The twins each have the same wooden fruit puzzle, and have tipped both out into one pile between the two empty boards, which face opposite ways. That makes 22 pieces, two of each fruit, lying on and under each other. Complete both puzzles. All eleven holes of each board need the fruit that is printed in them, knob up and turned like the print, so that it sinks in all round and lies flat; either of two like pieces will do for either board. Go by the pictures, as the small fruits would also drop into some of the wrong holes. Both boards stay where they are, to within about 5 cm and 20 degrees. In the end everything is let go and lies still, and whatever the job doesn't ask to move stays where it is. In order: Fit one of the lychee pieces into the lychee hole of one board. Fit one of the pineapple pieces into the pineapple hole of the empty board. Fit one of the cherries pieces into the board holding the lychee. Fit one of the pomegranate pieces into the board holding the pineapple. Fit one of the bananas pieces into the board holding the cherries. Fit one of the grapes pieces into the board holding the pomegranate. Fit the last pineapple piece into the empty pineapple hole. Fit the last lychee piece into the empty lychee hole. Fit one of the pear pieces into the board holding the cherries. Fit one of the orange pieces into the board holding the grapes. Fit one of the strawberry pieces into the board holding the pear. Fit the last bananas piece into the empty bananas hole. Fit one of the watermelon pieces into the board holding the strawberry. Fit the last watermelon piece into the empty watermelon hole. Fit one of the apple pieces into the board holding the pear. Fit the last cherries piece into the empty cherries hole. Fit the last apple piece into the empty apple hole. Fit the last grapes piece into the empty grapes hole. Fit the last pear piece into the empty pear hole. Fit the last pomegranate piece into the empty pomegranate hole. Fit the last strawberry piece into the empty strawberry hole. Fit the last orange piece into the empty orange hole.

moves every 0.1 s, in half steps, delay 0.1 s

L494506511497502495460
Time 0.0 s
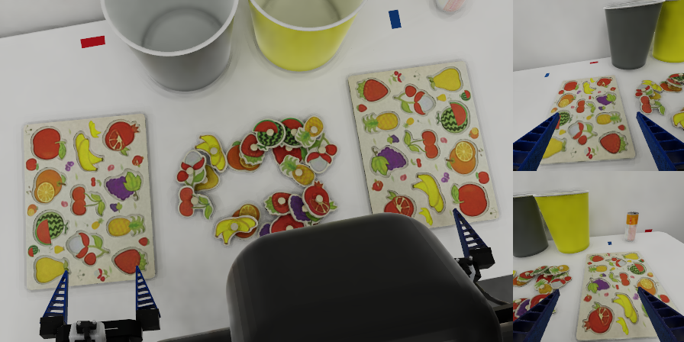C578 R564745284486520597599503513104e578677172 L442745263490523597599509508103e455678149

L490510522495502493460
L483512544489506484460
L481520555483508474460
L488516565483510474467
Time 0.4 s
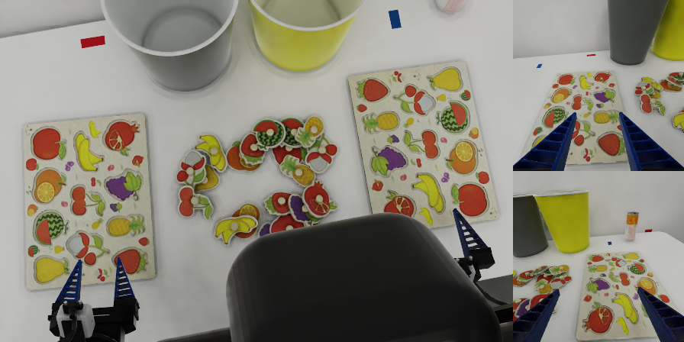C578 R564745284486520597599503513104e578677172 L439749268495532595600499505050e448681152

L497518567481510472484
L508516567479508474500
L516516566478506475500
L528514564477506473500
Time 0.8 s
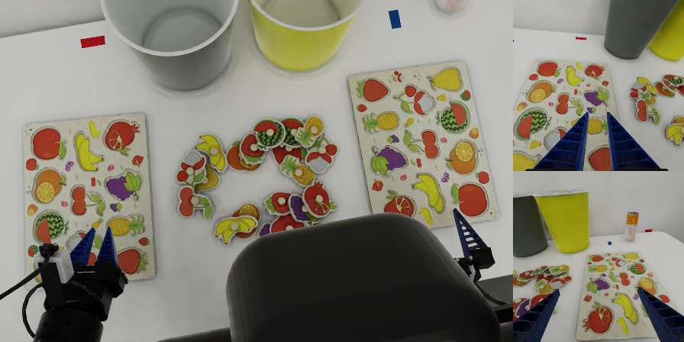C578 R564745284486520597599503513104e578677172 L439754280508547588598479502026e431687161

L533514561476506475500
L540512559476504477500
L545516553472502476500
L549514550472502478500
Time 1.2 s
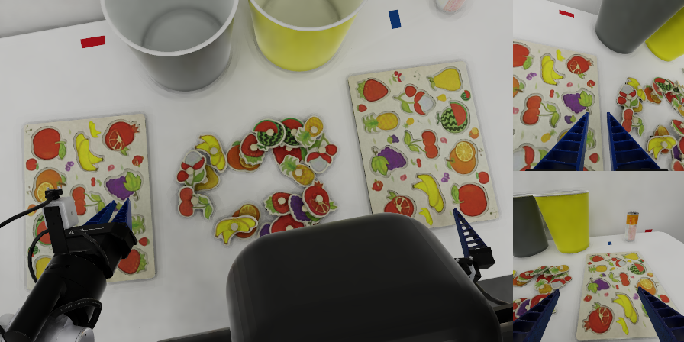C578 R564745284486520597599503513104e578677172 L447758292521560577592461506026e423696176

L550514548471500480500
L553514545469498482500
L551516542469498482500
L546514535468498484500
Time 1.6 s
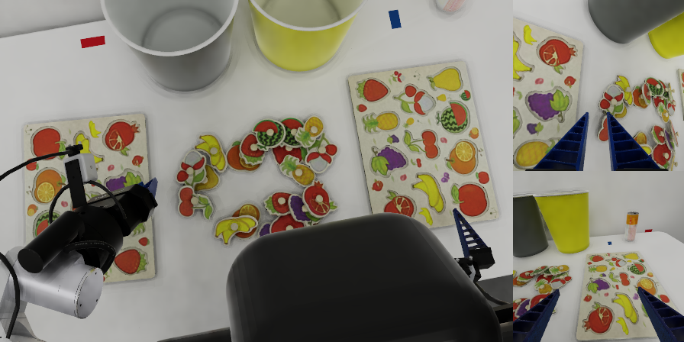C578 R564745284486520597599503513104e578677172 L457762300530573562585450517026e421705195

L537516528466498487500
L532514522467496492500
L527514519465494493500
L522514512465494493500
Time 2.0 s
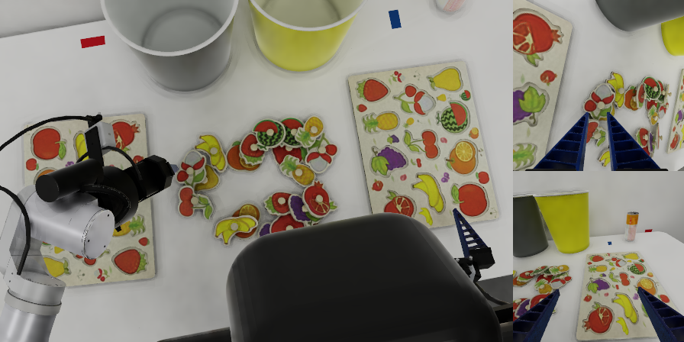C578 R564745284486520597599503513104e578677172 L465765305535583543580449533026e422708214

L516512513464494495500
L513512509464492499500
L511510508465492503500
L507510503464494505500
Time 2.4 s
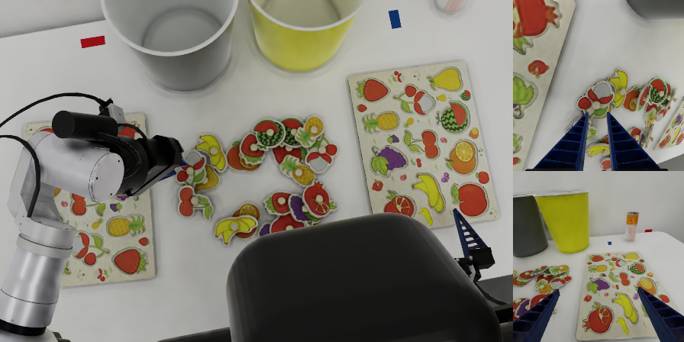C578 R564745284486520597599503513104e578677172 L468768307536591521576459550026e426707232

L506510503464492505500
L504510503464492509500
L504510501463492511500
L504508503476494508500
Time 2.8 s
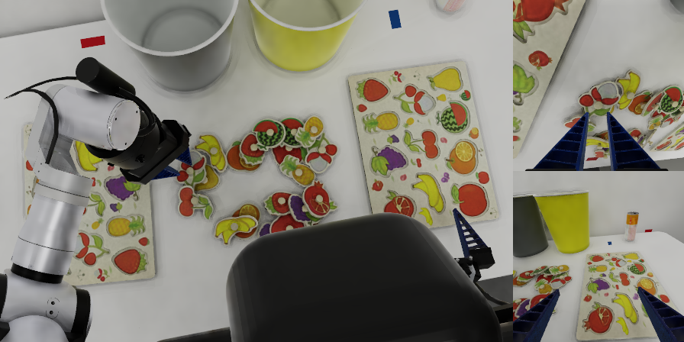C578 R564745284486520597599503513104e578677172 L469770307530595498575478562026e431703247

L502510500487496506500e506476534
L498508498493498503500e495484517
L496502501
hold
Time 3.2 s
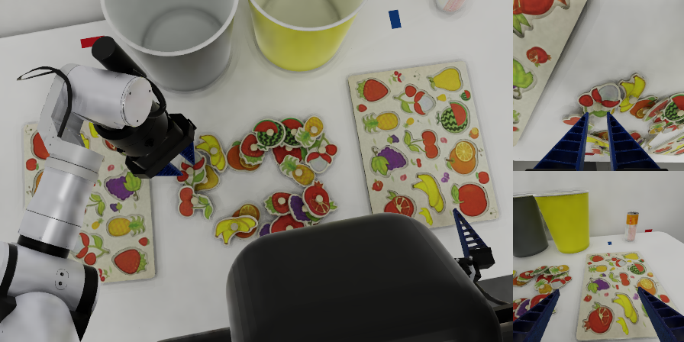C578 R564745284486520597599503513104e578677172 L470771307528596490574486566026e433699254

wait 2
L500506500
L502510498
L505512497502500500500
L507512495
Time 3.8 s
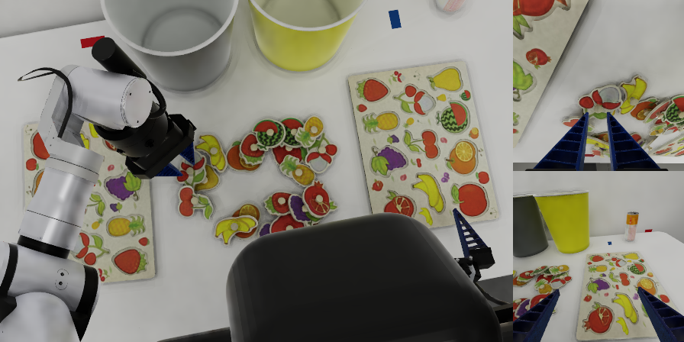C578 R564745284486520597599503513104e578677172 L470772307527596490574485566026e433699254

L507512495
L506512499e493494503
L504514499e493492505
L496508499
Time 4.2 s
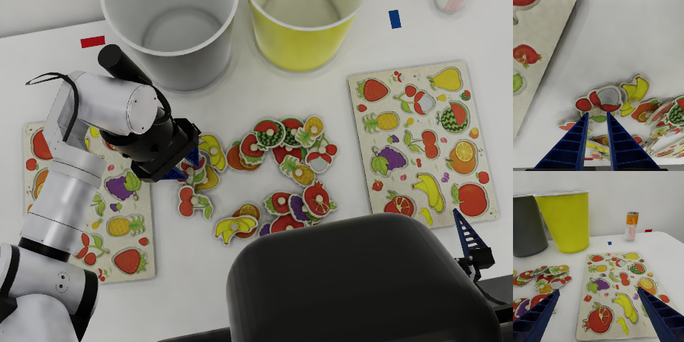C578 R564745284486520597599503513104e578677172 L472775306528596491574485566026e433699253

hold
hold
hold
hold
R500504510498500502460 L500500500500500500474
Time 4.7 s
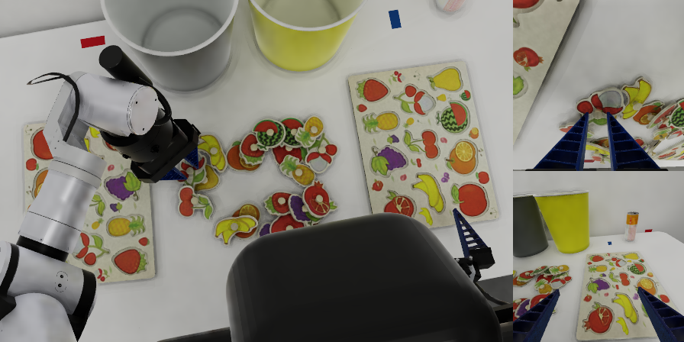C578 R564745284486520597599503513104e579678172 L471775306527596491574485566026e433699254

R502508521495498505460 L500500500500500500474
R503512539489496514460 L500500500500500500488
R503516549482492521460 L500500500500500500489
R495514558479492523466 L498488502500500500489
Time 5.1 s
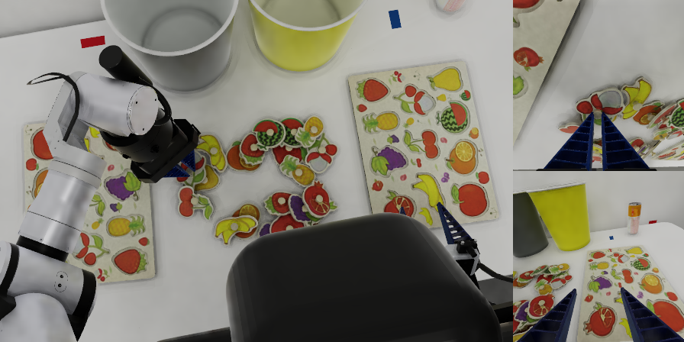C578 R564749289483526595598512515052e584680175 L471775306527596491574485566011e432699254

R491514559478492520482 L496474501500500500489
R483512558477494522495 L486458497500492502490
R481512557477494522500 L477448492497484506490
R473512556478494520500 L464458477497478507490e447484478
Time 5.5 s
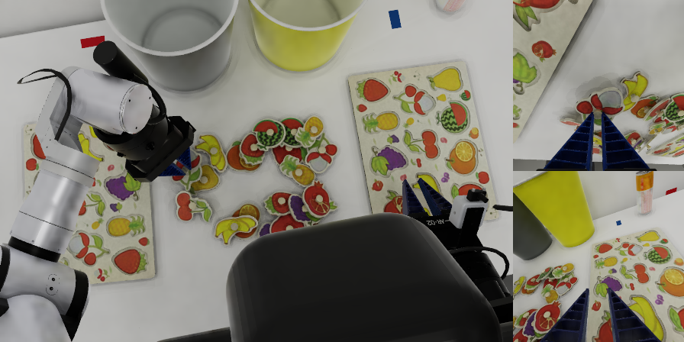C578 R562753300473539588594532515026e597687185 L469769305526596491571487569011e429698252

R469510553476496520500 L457468467497474507490e439482468
R462508550476498520500 L447484459496474509490
R460508547476498518500 L451490458497476507490
R457508545474498519500 L449494456497474507490
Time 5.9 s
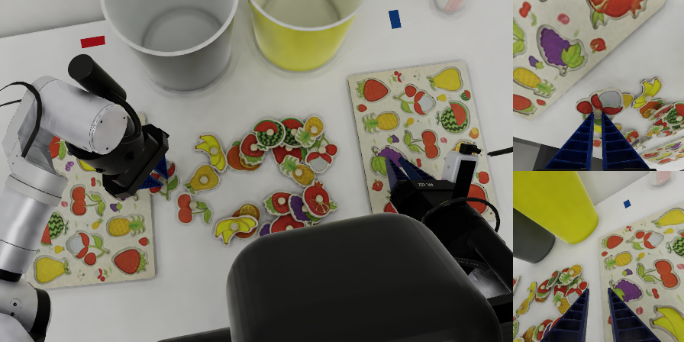C578 R555756310465551579587548509026e604695198 L460763299522597493557493582011e419695246

R457510543472500517500 L451498456497474507490e452482454
R456510540473502515500e482548572 L449502456497474507490e452476454
R452510538473502515500e474546572 L447506455497474507490
R451512533471504515500 L451508456497472507490
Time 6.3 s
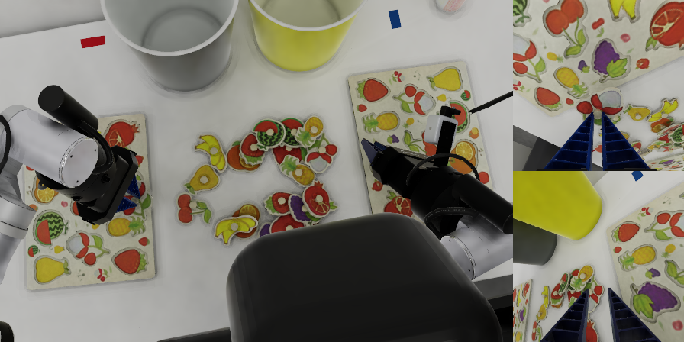C578 R545759317458561567580559497026e604703214 L449763290518598494539498592011e410693235

R453512532469504512500 L451508458497472507490
R456510528469504510500 L453512458497474507490e471480452
R463510525469506510500 L455514461498472508490e473478452
R468512518470508508500 L462514464498472508490
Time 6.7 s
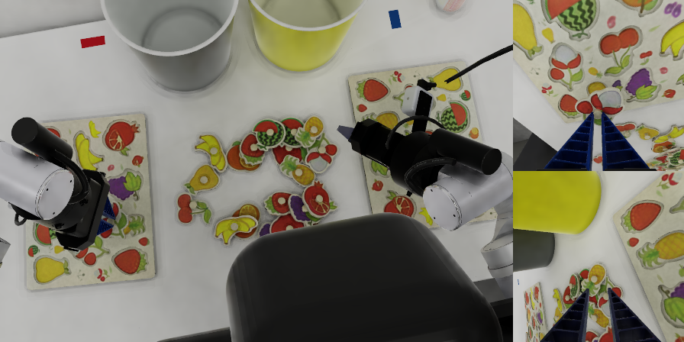C578 R536762322453571552574564480026e599710230 L439765281514599495519502598011e404690225

R475512516468510506500 L469514472499472506490
R477510512469510504500 L474512479499474506490
R481510513469510502500 L477512481498472508490
R484510509467510500500 L484512487501472506490
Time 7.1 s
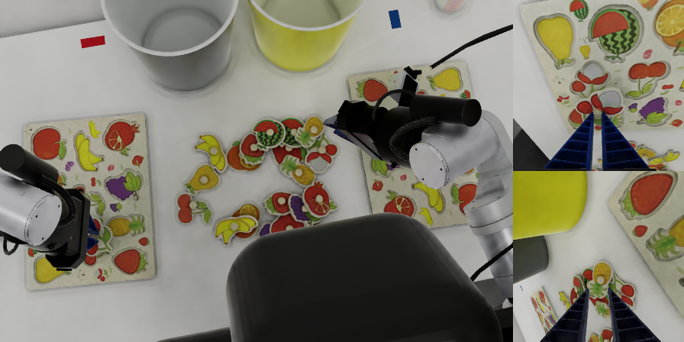C578 R531765325454580538570559460026e594712243 L432768275510599496498504600011e402689218

R488508508468512498500 L488510490501474506490
R491506506469512494500 L490510490499472506490
R491508504471512492500 L493510493501472506490
R491508502471512492500 L493510495501472506490
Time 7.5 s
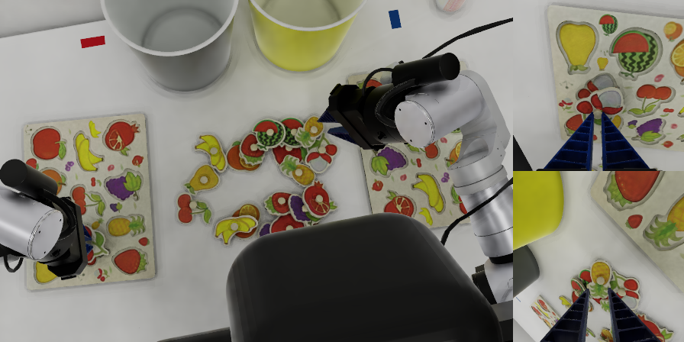C578 R529767326459588522567546441026e588711256 L429771273505600498476504597011e402690214

R494508499469512490500 L497508495501472506490
R494508501472514486500 L496508497501474506490
R494508501472514485500 L499508496501478504490
R494508499481508490500 L498508498502488502490
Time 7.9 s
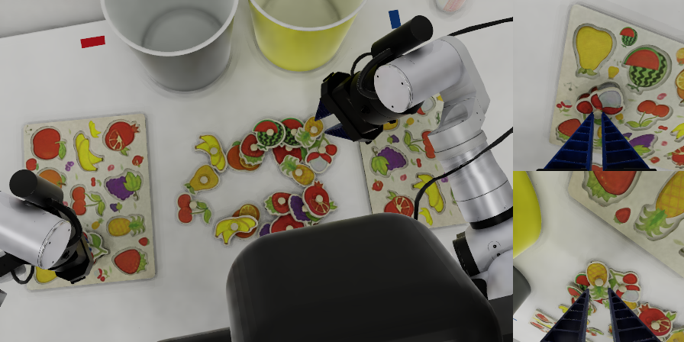C578 R528769326468594506563526426026e582708267 L428772272501600499457501590011e404692212

R496508501491504494500e501484527 L500510498
R498508498494502497500e510490514 L502506502
R502504500
hold
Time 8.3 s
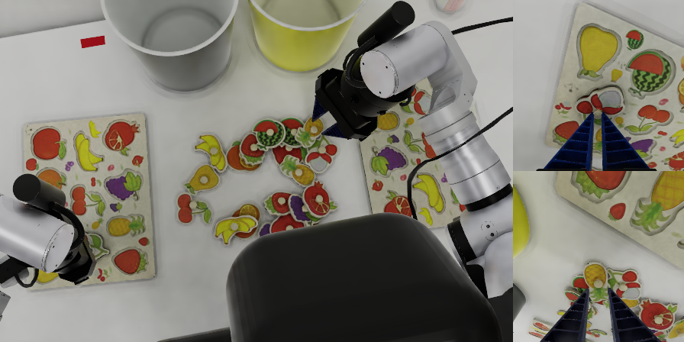C578 R527770325471596500561518423026e580705272 L428774272501600499454501589011e405693211

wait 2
R498504500502500500500 L500502500
R494508499504500501500 L498504500
R494512497 L500504500
R491512496504502501500 L500504500
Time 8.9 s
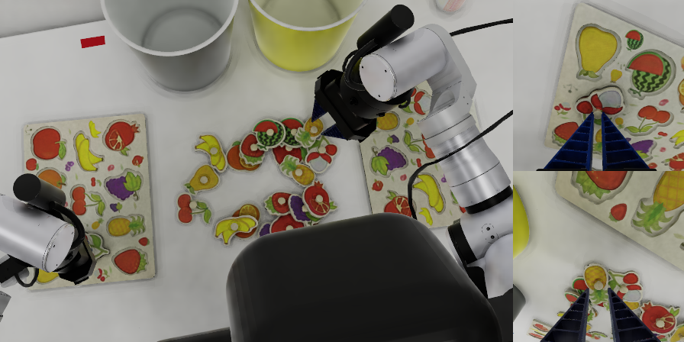C578 R527771326471596502561520423026e580706271 L428774272500600499454501589011e405693211

R494508497
R495506495e508498500 L500506500
R494508499e507496505 L500508500
R498512500 L500508500
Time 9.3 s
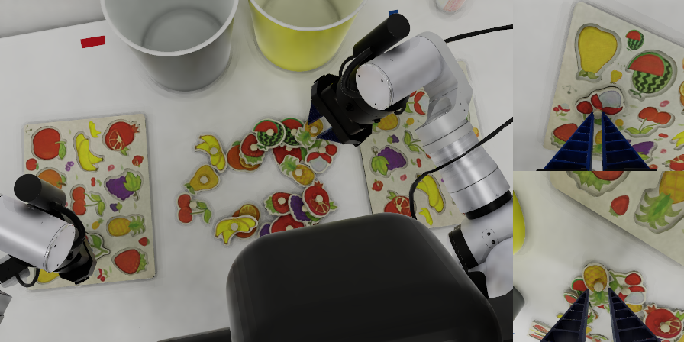C578 R525773325471596503560521423026e581707270 L428775272500600499454501589011e405693211

R498508500 L500504500
hold
hold
hold
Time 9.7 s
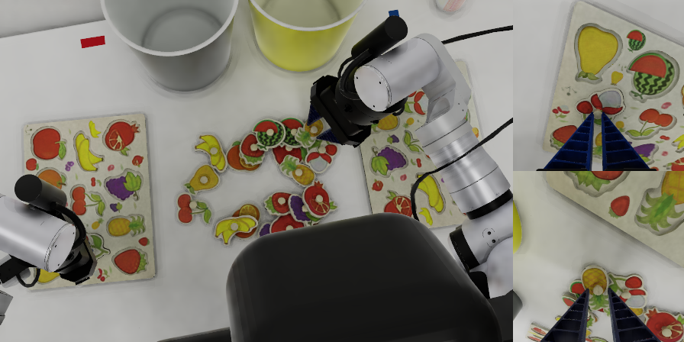C578 R525774325471596503560521423026e581706270 L428776272500600499454501589011e405694211

hold
R498500500500500500474 L500500500498500500514
R500500500500500500474 L500500500498500500514
R500500500500500500487 L500500500500500500511
R500500500500500500490
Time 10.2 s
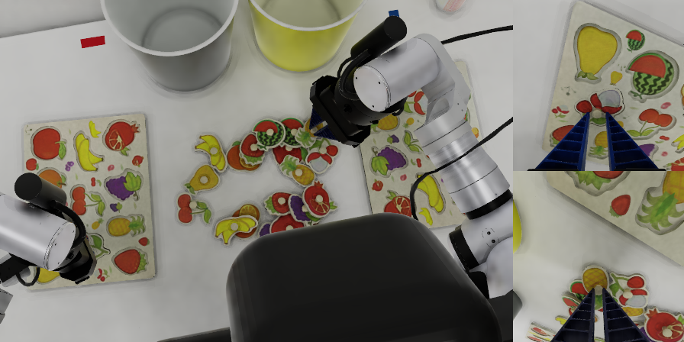C578 R525774325471596503560521423012e581706270 L428776272500600499454501589024e405694211

R500500500500500500490
R500500500500500500490
hold
L502486500500504500500
L502472502502506498500
R510498500 L523466506505516497500
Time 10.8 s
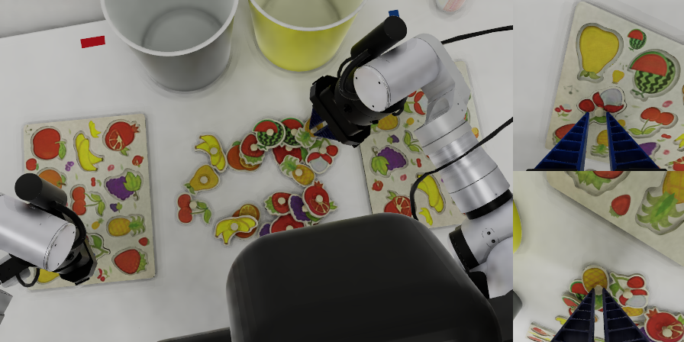C578 R525774325471596503560521423012e581706270 L429774272501600499456501590024e405693211

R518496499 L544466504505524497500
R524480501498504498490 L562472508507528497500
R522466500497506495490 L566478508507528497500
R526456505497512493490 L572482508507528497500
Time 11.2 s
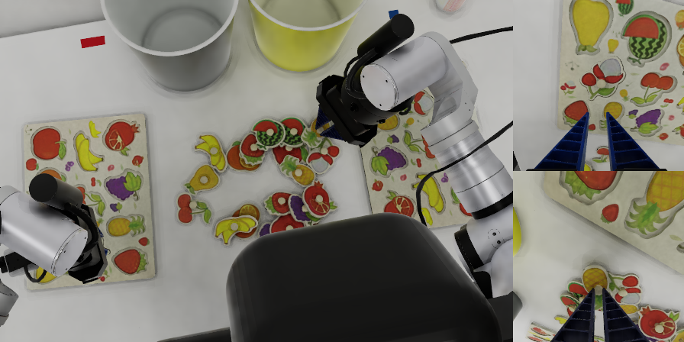C578 R528772324472596503559519422012e583706270 L438768273503600502471498596024e404693213

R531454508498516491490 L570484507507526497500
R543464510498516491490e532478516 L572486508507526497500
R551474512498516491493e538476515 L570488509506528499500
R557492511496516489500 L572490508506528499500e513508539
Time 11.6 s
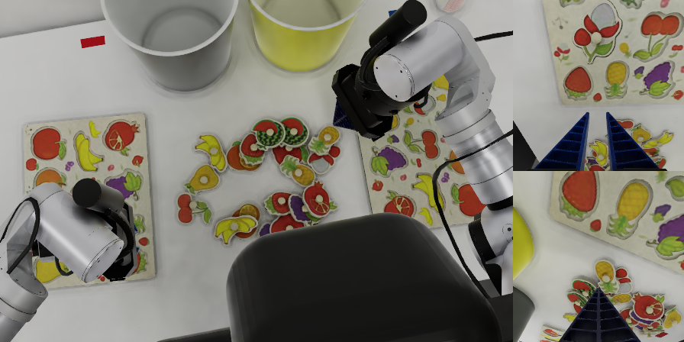C578 R536764326478598503551514415000e587703272 L452765275505600506490494599024e407695218

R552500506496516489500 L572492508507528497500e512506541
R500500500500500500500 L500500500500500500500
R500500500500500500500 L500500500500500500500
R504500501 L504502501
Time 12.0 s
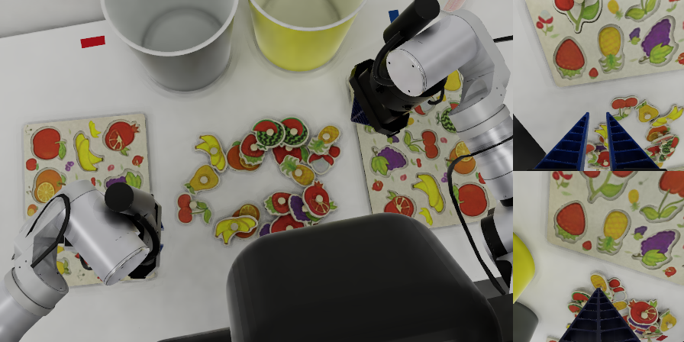C578 R541764327482598503547511412000e590701273 L460764276507599508500492600024e409696223

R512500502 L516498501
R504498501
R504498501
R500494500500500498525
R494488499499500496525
